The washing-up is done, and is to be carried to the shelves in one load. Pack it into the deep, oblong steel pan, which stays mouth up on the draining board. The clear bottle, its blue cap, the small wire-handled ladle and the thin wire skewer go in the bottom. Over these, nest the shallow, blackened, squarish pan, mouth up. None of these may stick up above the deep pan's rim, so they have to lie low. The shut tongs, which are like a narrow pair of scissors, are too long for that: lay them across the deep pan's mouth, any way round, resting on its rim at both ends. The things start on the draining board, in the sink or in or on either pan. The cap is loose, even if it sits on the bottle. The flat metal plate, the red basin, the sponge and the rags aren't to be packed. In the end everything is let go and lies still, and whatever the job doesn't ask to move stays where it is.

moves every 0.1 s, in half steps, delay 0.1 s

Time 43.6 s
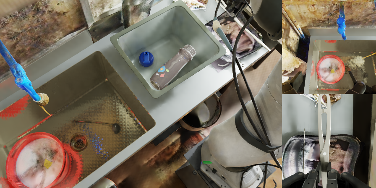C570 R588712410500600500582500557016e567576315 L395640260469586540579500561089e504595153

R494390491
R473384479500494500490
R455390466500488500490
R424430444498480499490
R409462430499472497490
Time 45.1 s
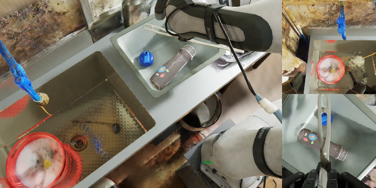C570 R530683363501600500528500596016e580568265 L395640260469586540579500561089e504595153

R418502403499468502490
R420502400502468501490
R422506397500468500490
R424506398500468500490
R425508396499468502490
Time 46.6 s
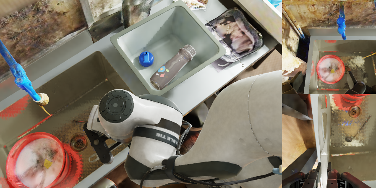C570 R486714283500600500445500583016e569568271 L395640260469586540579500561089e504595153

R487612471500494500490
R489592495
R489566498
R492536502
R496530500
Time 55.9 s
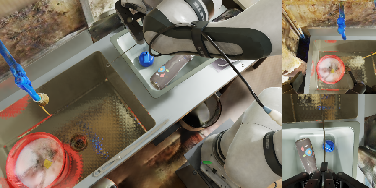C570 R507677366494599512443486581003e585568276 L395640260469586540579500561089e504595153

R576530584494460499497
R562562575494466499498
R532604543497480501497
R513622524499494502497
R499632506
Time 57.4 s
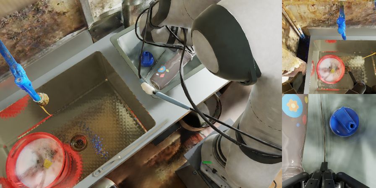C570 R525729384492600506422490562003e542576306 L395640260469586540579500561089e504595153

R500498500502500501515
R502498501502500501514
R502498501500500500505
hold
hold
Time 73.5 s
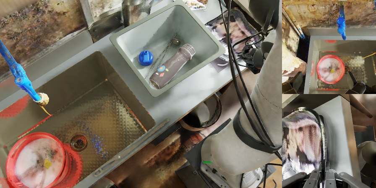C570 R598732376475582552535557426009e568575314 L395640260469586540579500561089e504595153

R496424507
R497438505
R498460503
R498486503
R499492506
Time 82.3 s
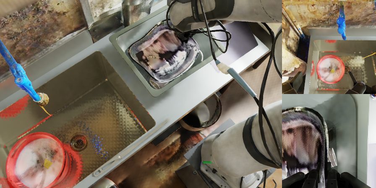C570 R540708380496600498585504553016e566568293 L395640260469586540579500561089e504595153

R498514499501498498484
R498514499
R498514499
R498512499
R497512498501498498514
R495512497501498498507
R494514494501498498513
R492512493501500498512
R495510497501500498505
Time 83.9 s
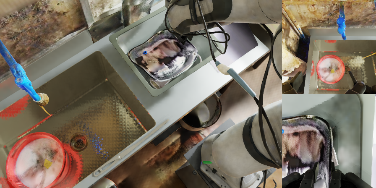C570 R539710379497600498584503553029e566568293 L395640260469586540579500561089e504595153

hold
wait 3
R500478500
R500454500
R496412495497496501500
R493390489498494499500
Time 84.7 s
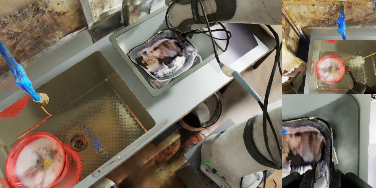C570 R538704379497600499584503554029e568567289 L395640260469586540579500561089e504595153

R458406461501472498500
R430434434501450498500
R407472415501440498500
R412482418501438498500
R415492409501438498500
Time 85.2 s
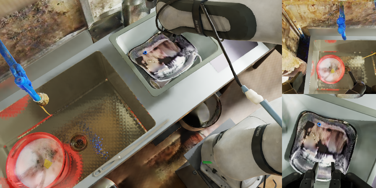C570 R523686366499600499558501581029e576567272 L395640260469586540579500561089e504595153

R419496402501440498500
R426500394500444500500
R430504392500446500500
R437512389499448502500
R440514386499450502500
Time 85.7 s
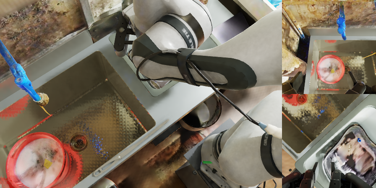C570 R503686340501600500507500600029e582568266 L395640260469586540579500561089e504595153

R446522385499452502500
R449524384500454500500
R455538386499458502500
R461546387499462502500
R469566392497468501500
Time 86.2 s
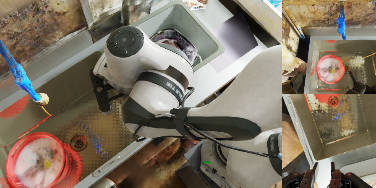C570 R489694307500600501462499592029e584569267 L395640260469586540579500561089e504595153

R475574396498472499500e452488532
R480584401497476501500
R484586404499480502500
R489592430499486502500
R488594451500492500500
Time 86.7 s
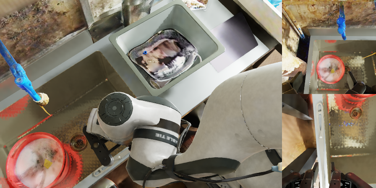C570 R485712284500600500444500583029e572567272 L395640260469586540579500561089e504595153

R491574480
R492550493
R496516502
R498504499
hold
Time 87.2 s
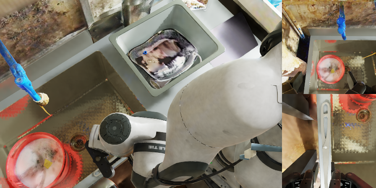C570 R484726280500600500442500582029e553568277 L395640260469586540579500561089e504595153

hold
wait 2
R500520500
R500538500
R498550499
R497544501
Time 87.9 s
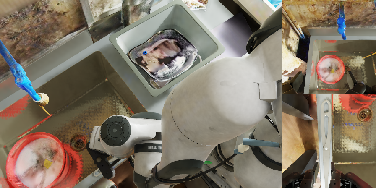C570 R484730279501600500442500582029e548569278 L395640260469586540579500561089e504595153

R496530502
R499526502
R498516499
R498506499
R500500500
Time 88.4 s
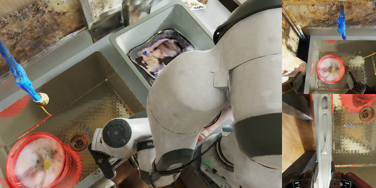C570 R484736280501600500443500582029e539572282 L395640260469586540579500561089e504595153

R500500500
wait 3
R500500500
R500498500
R500498500500500500492
R500498500500500500492
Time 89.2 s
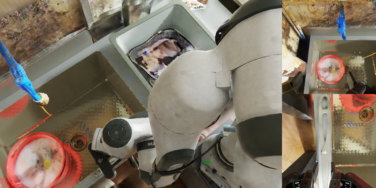C570 R484736280500600500442500582028e539572282 L395640260469586540579500561089e504595153

R500498500500500500486
R500498500500500500493
R502498501500500500481
R502500501500500500484
R500500500500500500484
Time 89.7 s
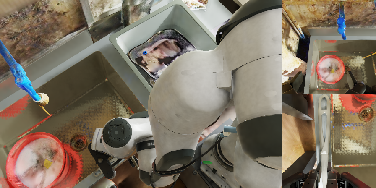C570 R484736280500600500443500582016e540571282 L395640260469586540579500561089e504595153

R500500500500500500484
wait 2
R501480503
R501462505
R503436511
R504428509
R502442508
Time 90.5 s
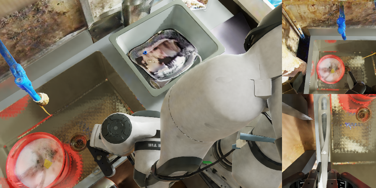C570 R484727281500600500443500582016e549569278 L395640260469586540579500561089e504595153

R502462504
R502488501
R502496501
hold
hold
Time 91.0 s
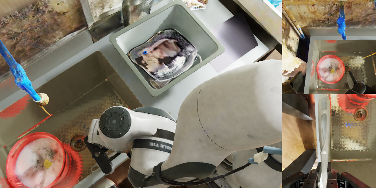C570 R484721282500600500443500582016e561567274 L395640260469586540579500561089e504595153

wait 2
R501476505500502500490
R500454512500504500490
R501412522500508500490
R501390526498512499490
R506380544498520499490
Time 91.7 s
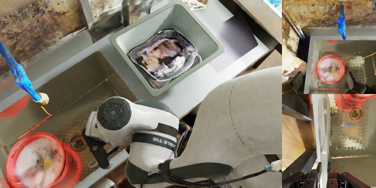C570 R484709286500600500447500585016e572567270 L395640260469586540579500561089e504595153

R512384557499526497490
R525414586501538498490
R534432605501548498490
R543466622501556498490
R544480623501558498490
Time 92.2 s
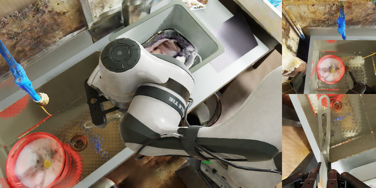C570 R490685305499600499479501598016e591571262 L395640260469586540579500561089e504595153

R543488625501558498490
R543488625501558498490
R543488625501558498490
R543490625501556498490
R543494625501556498490
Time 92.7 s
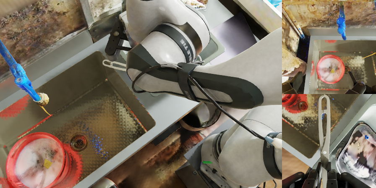C570 R503681340499600499538501593016e582569263 L395640260469586540579500561089e504595153

R542498627501558498490
R542510624501558498490
R540518623501556498490
R532534601499544497490
R524546580499534497490
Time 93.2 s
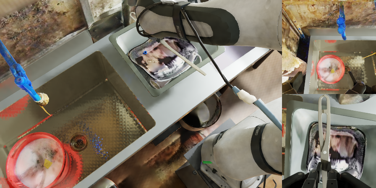C570 R513683367499600499575501566016e572567274 L395640260469586540579500561089e504595153

R511552540501518498490
R503550514
R498538499
R500528504
R500514507
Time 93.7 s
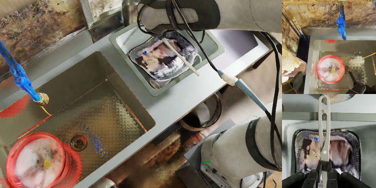C570 R515695374499600499582501557016e565567285 L395640260469586540579500561089e504595153

R501506505
R501500503501500498520
R501500503501498498520
R501500503501500498520
R502500501500500500512
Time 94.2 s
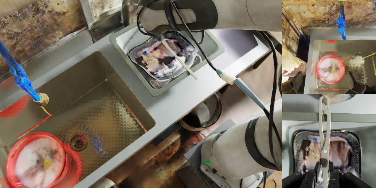C570 R515695375500600500582500557032e565567286 L395640260469586540579500561089e504595153

hold
hold
hold
hold
R502478501
R500454500
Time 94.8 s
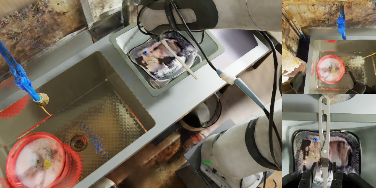C570 R515695375500600500582501557036e566567284 L395640260469586540579500561089e504595153

R507412488
R514392473
R522392460
R524404454
R518438467
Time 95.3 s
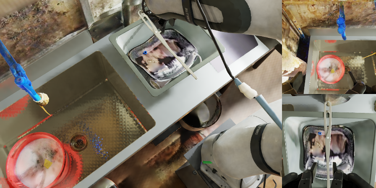C570 R518670368499600500582501557036e574567270 L395640260469586540579500561089e504595153

R511460478
R503486495
R502498501
hold
hold
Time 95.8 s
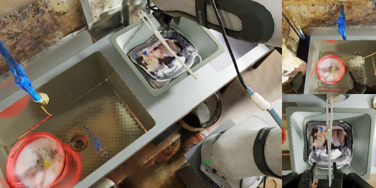C570 R520665365499600500582501557036e578568264 L395640260469586540579500561089e504595153

hold
hold
hold
hold
hold
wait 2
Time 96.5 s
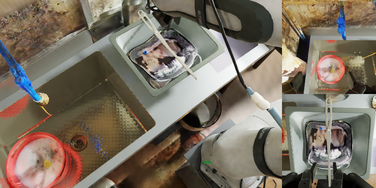C570 R520665365500600500582500557036e578568264 L395640260469586540579500561089e504595153

hold
hold
hold
hold
hold
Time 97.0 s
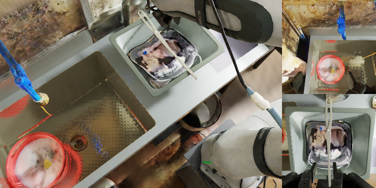C570 R520665365500600500582500557036e578568264 L395640260469586540579500561089e504595153

hold
hold
hold
hold
hold
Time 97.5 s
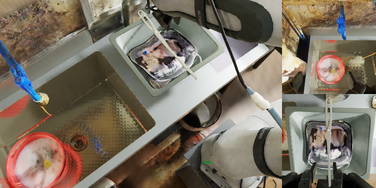C570 R520665365500600500582500557036e578568264 L395640260469586540579500561089e504595153

done
